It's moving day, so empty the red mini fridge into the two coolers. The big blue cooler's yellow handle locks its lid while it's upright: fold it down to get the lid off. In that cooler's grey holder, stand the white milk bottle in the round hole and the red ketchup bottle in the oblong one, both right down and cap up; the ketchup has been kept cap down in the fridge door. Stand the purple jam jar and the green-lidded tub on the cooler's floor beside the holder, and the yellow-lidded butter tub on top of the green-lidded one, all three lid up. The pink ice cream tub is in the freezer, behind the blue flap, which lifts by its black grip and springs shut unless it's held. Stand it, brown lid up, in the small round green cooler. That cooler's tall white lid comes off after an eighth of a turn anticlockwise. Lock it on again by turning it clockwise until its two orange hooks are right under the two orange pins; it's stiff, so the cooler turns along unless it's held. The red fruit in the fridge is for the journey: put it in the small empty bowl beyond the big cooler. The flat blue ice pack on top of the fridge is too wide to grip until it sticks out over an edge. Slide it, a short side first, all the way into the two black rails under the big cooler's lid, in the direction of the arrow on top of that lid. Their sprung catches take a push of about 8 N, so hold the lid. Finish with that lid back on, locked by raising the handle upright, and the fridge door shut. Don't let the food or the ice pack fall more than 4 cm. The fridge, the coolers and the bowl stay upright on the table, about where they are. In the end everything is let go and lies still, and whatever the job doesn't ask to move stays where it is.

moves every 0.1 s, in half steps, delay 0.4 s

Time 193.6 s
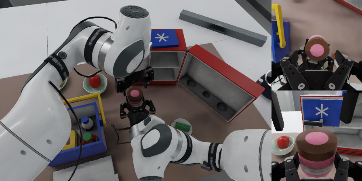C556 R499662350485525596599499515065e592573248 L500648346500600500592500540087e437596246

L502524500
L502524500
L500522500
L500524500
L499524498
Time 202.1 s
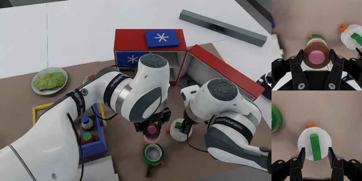C556 R555679324497599511542491590050e636576236 L519669310506599484595500533066e435585232

R491484496496494507500 L496540466500494502490
R491484496496494507500 L494518472500494502490
R494486499499496506500 L495504476501494502490
R496490499 L497498479501494502490
R499494496 L495498478501494502490
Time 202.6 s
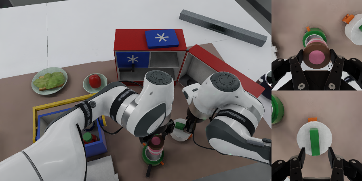C556 R556679324497600506538495592050e637576237 L521678303506598482595500532066e436585231

R501496496 L495498476501494502490
R501498496 L493508480
L491518486
R501502496 L489520495
R501504496 L487522503503498503490
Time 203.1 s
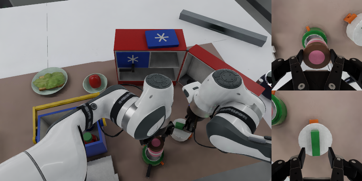C556 R555677324495600506537497593050e637576237 L522679302506598482594501534066e436585231

R501504496 L490520506509500504490
R501504496 L490518508515500508490
R500504498 L492518500524500510490
L494518490532500514490
L495524486526502510490
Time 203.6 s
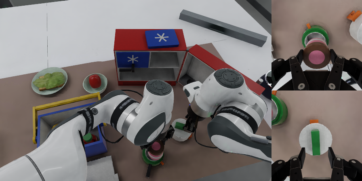C556 R555677324494600506536497593050e638576237 L522682300506598483594500535066e435584229

L495530486518502509490
L491530496511502507490
L489522503507502506490
L488520507505502505490
L490520508505502505490
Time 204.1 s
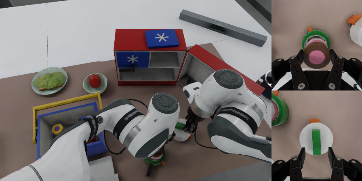C556 R556677323495600505536497593050e638576237 L522686299502600496593500536066e436583226

L490522508505502505490
L491524510505502505490
L491526510503502505490
L493522511
L493518513
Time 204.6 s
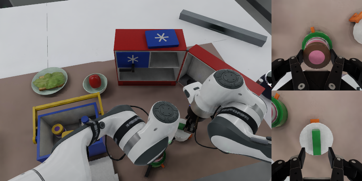C556 R556677323494600505536497593050e638576237 L522689298502600498593499536066e436582226

L495516513
L497514514
L497514514
L496514516
L497512514
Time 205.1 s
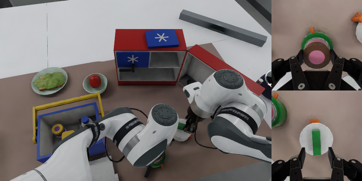C556 R555677323494600505536497593050e638576237 L521691298501600498593499536066e436582226

L500508510
L502502509
L504498507
L505498505
L505498503
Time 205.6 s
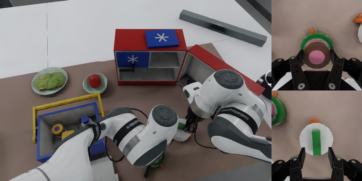C556 R555677323494600505536497593050e638576237 L520693299500600499594501535066e436583226

L504498501
hold
hold
hold
hold
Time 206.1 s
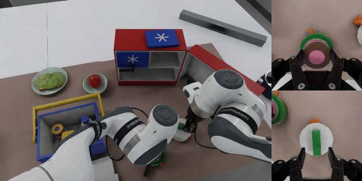C556 R555677323494600505536497593050e638576237 L521693300500600499594501535066e436583227

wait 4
R493518502494494492500 L499498498500500500514
R487536503489490487500 L499500498500500500511
R486556505489490487500 L499500498500500500511
R486572507488490489500 L499500498500500500509
R485558511492492492500
R487540511493494494500
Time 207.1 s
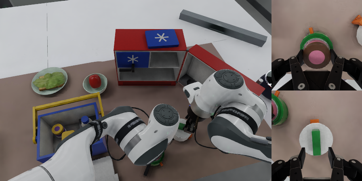C556 R556678323495600505536497593050e637576237 L521693300500600499594501535068e437583227

R490522508495494497500 L497470497
R488508507496494499500 L497440497
R488504507496494499500 L499442498
R488504507496494499500 L497446477508508500500
R490504508 L494458455516516500500
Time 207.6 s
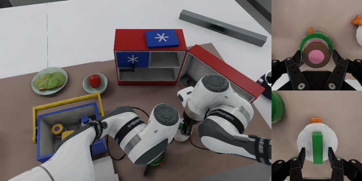C556 R555686323500600502534498594050e631574241 L521692300499600499594501535077e436583226

R494502509499498498460 L489484434524526502500
R496502509499498498460 L482504422533534502500
R499502506499500498460 L474520420537538501500
R500500502500500500467 L467526422537540501500
R502500499500500500480 L462526429537540501469
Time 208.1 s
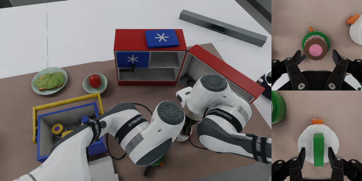C556 R554687323499600501532500595049e630574242 L522684297498600505595500530077e435580222

R503500497500500500480 L462522435535542500469
R503470495500500500480 L462520444533542500469
R501440494 L463518448533542502484
R501438494 L468510461523530499500
R494416484501498502490 L472510464521530499500
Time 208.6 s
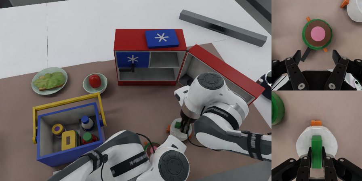C556 R553687325500600500532500595021e628573244 L521689285501596527600498505061e430576210

R489404470501496504490 L473508469523534499500
R491416469 L475506475518528500500
R483422453501494504490 L476504480513518499500
R476430439501490504490 L480498489506510499500
R468432428501488502490 L485494494505506497500
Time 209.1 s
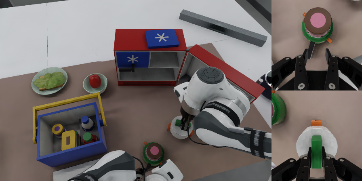C556 R552679325502600500531500595021e629573242 L518692280508591541598500482045e426574203

R474442438501490502490 L487492495
R477448443501494502490 L487492495
R484456449501496502490 L487494495
R485462451501498502490 L489494495
R488464456501498502490 L495496497
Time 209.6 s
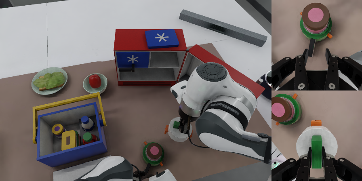C556 R546669316501600499523500597021e633574240 L517693278510589543597501475045e425573201

R493466461
R498468467503502503490
R499470471 L504502501
R501470471503502503490 L503502503
R501470471 L503502503
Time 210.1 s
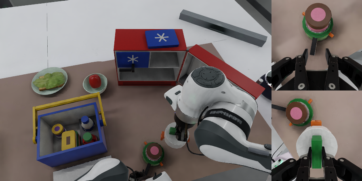C556 R541665309501600499517501599021e635575239 L515692277512589545597500475045e424573198

R501470471 L504502501
R504472476 L504502501
R507474481 L504502501
R508478483 L504502501
R510478486501506502490 L504502501
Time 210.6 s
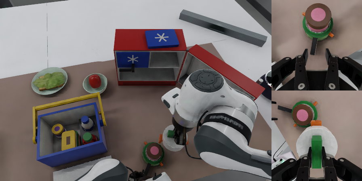C556 R539664306501600499515501599021e635575238 L515692277512589545597500474045e423573198

R509480488 L504502501
R508486492 L504502501
R505494495 L504502501
R502504499 L504502501
R502510500 L504502501
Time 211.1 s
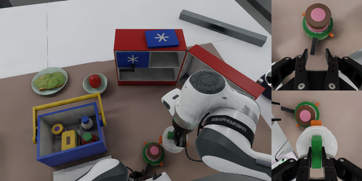C556 R539661305500600500516500599021e637576237 L515692277512589545597501474045e423573198

R502512500 L504504501
R500510502 L504504501
R499506504 L502504500
R497502505
R496502507
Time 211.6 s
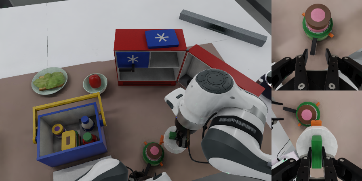C556 R540660304500600500517500599021e639577236 L515692277512588545597500474045e423573198

R496502507
R496502507
R497502505
R499502506
R499502504
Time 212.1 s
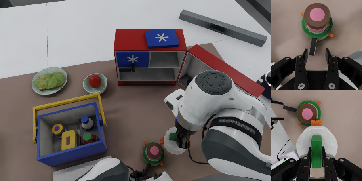C556 R540661303500600499517501599021e639577237 L515693277512589545596500474045e424573199

R501502504
R501502504
R501502504
R501502504
hold
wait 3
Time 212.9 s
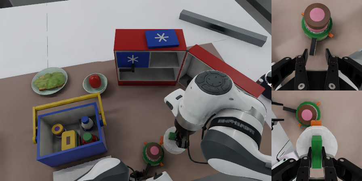C556 R540661304499600500517500599021e639577237 L515693277512589544597500474045e424573199

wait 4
R475498492 L493508502502512500500
R450498484 L485518504502524500500
R428498476 L483536510502528499500
R412498471 L480550516502526499500
R403502466494500501490 L489562518500518500500
R401506466492500500490 L504568519498510500500
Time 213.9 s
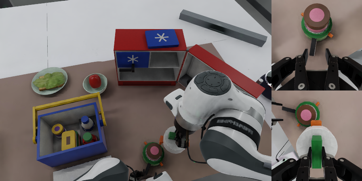C556 R539661304499600501517499599021e637576237 L515693278514589544595500470045e424573200

R424524473492500500490 L511552513
R445542481494502501490 L517534508
R467556484494502501490 L515516506
R481562485493502502490 L512506503
R490546481493502502490 L508502502
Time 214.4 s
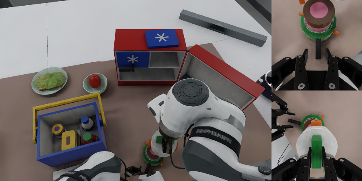C556 R525662300500600503515498599021e628573240 L512701281518588543591502459045e425574205

R495526480493504502490 L506502501
R496510481493504504490 L506504501501498496460
R494500482493504504490 L504504501500498498460
R494500482493504504490 L504506501500498500460
R496500483493502504490 L502504499500500500471
